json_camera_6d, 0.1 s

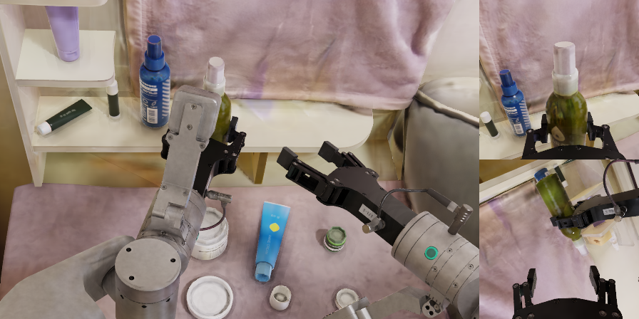R 79 -2 720, -66 -56 50, -66 10 -75, 71. L -36 -42 799, 19 -65 74, 97 22 -6, 47. Camera 809, 9 -62 -78
{"right": {"position": [0.079, -0.002, 0.720], "rotation": [-0.364, 0.823, 0.436, -0.658, 0.104, -0.746], "gripper": 0.071}, "left": {"position": [-0.036, -0.042, 0.799], "rotation": [0.125, -0.728, -0.674, 0.973, 0.223, -0.060], "gripper": 0.047}}

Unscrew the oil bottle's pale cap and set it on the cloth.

{"right": {"position": [0.073, -0.011, 0.708], "rotation": [-0.321, 0.805, 0.499, -0.673, 0.177, -0.718], "gripper": 0.060}, "left": {"position": [-0.032, -0.038, 0.784], "rotation": [0.125, -0.720, -0.682, 0.963, 0.253, -0.091], "gripper": 0.002}}
